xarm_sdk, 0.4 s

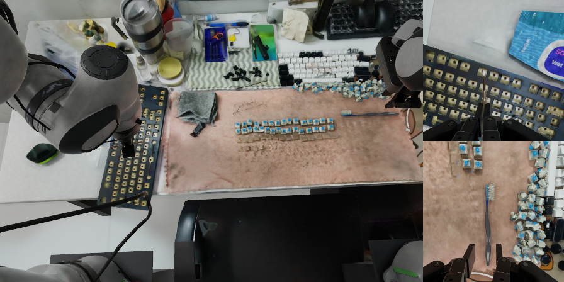R 417 -368 94, 0 0 -100, 100 -1 0, 30. L 337 298 63, 0 15 -99, 98 18 3, 5. Camera 49 96 811, 35 -1 -94, -4 -100 -1
right.set_servo_cartesian([416.6, -368.4, 94.3, -179.8, 0.0, 89.2])
right.set_gripper_position(286)
left.set_servo_cartesian([337.1, 298.2, 62.9, 178.3, -8.3, 100.7])
left.set_gripper_position(44)

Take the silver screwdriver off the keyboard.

right.set_servo_cartesian([416.7, -368.3, 94.4, -179.8, 0.0, 89.1])
left.set_servo_cartesian([328.6, 300.9, 80.6, 177.9, -8.1, 99.3])
left.set_gripper_position(0)
